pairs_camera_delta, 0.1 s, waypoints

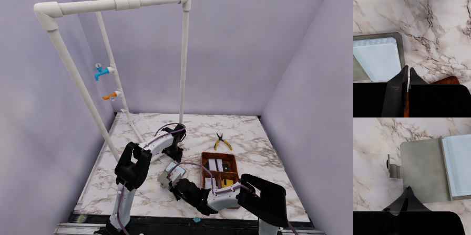R -32 365 782, -67 -7 74, 65 -53 55, 0. L 6 251 869, 2 62 79, 60 -64 49, 0. Camera 834, 1 -71 -71

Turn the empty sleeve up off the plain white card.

R: position x=+2 y=+3 z=+1 rotation rx=-0.2 ry=+0.8 rz=-0.3 | L: position x=+6 y=+15 z=+7 rotation rx=-1.9 ry=+0.7 rz=-1.1
